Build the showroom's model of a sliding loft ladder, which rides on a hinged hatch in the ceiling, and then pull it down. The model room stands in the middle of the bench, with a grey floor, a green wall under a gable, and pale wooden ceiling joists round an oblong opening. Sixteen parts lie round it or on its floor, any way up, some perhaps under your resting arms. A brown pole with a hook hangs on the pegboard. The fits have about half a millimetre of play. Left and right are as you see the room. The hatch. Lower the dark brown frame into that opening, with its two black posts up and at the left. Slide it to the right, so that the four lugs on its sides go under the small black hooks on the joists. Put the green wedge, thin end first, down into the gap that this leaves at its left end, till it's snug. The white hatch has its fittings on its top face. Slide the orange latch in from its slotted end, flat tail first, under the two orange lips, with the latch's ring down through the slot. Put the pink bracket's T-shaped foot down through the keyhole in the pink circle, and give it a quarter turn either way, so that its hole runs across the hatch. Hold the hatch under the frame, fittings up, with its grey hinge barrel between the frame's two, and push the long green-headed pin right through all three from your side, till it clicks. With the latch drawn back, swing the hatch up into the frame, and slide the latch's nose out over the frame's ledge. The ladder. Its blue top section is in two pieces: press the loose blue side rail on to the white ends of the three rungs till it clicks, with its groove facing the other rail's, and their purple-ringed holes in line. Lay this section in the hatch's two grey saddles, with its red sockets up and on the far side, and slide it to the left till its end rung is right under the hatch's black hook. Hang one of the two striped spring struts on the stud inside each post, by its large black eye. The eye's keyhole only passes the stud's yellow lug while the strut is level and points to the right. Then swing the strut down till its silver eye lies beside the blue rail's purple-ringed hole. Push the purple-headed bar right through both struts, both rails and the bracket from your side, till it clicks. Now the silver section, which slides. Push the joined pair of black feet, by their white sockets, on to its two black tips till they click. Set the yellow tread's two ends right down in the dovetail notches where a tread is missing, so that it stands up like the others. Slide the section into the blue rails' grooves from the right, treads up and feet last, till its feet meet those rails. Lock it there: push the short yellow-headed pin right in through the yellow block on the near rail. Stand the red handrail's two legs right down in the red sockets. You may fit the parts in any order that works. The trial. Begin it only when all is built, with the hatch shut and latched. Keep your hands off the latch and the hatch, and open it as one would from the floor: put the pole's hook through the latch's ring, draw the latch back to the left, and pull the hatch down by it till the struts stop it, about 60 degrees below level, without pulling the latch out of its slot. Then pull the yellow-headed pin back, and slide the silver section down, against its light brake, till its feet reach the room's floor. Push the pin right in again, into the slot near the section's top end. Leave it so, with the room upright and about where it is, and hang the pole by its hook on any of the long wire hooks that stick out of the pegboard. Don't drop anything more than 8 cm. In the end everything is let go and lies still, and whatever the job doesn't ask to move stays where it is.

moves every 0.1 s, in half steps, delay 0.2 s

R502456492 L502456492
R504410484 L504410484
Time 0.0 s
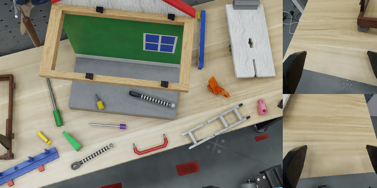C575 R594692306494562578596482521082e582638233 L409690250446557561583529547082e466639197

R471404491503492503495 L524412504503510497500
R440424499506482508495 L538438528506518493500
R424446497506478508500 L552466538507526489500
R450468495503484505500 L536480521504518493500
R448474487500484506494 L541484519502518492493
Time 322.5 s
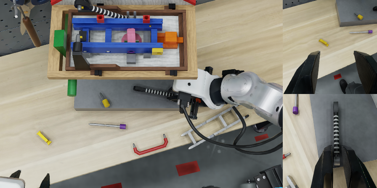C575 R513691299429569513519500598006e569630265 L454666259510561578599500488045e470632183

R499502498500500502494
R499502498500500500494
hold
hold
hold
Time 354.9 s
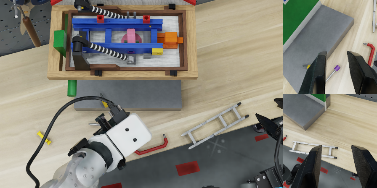C575 R554666286452561563579500561040e600601243 L496677283542570558556530423026e449627224

L478526507485504527500
L480520505486504523500
L485516509488506522500
L488514514488506524500
L487510511492502516500
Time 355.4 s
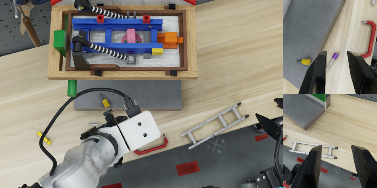C575 R554666286452561563579500561040e600601243 L494683282530585543541529413026e451627233

L486508513494502515500
L490508514492504516500
L494508517491508520500
L490506514492504516500
L489502512498500510500
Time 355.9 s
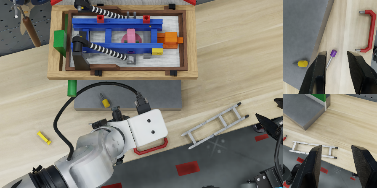C575 R554666286452561563579500561040e600601243 L495686282522592533530526408026e455626239

L490496514
L494490517
L495490519504496499500
L495488519504496499500
L496490517504496499500
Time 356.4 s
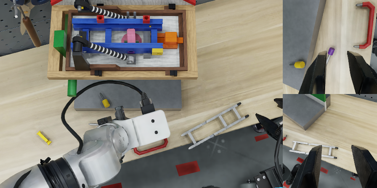C575 R554666286452561563579500561040e600601243 L494688281518594530527524407026e456626242

L499492512
L499496506
hold
hold
hold
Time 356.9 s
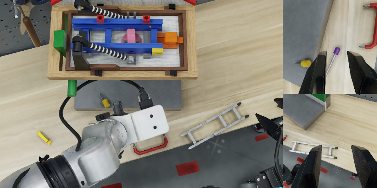C575 R554666286452561563579500561040e600601243 L493686283518593532528526408026e456626242

hold
Le506524483
Le517546465
L498496508e526560455
L497490514506500501500e534558455
L492496506e541558451
L488502497
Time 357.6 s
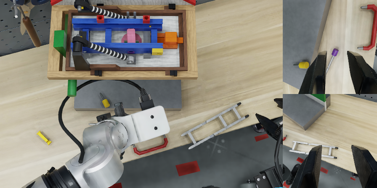C575 R554666286452561563579500561040e600601243 L494686284519593532527527407026e459632237

L487506493495494503500
L494508484491496502500
L499512481492496500500
L503508486
L501504494
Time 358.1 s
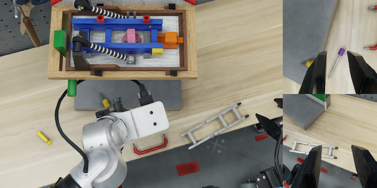C575 R554666286452561563579500561040e600601243 L493686284518593533529527408026e463637233

hold
hold
hold
hold
hold
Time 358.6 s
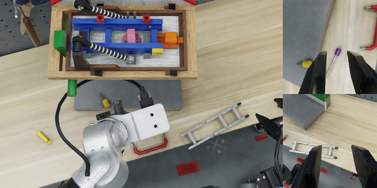C575 R554666286452561563579500561040e600601243 L493686284518593532529526408026e464638232

L502508499491510510500
L505516497484518523500
L501524496477524533500
L500528492477524535500
L494520490483516525500
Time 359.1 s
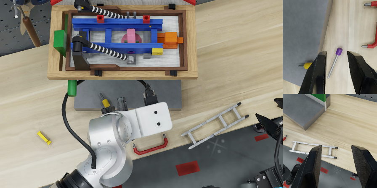C575 R554666286452561563579500561040e600601243 L495687285511596525518522404026e465637237

L490518491483514525500
L491514496482518529500
L485510500481520532500
L482510497481518532500
L480506499482516529500
